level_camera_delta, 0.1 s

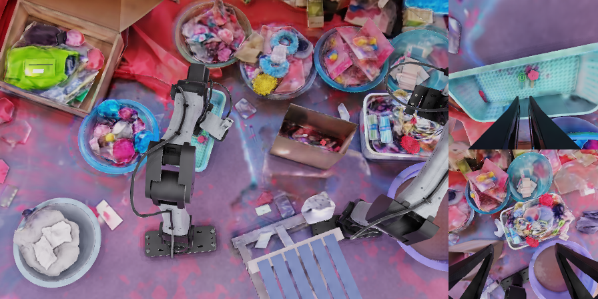R 507 874 383, 14 89 43, 94 2 -35, 98. L -64 1111 427, 1 100 5, -44 5 -89, 17. Camera 1178, 1 95 30, 100 -1 0

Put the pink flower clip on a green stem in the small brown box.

R500500500500500500500 L490532485492504502501
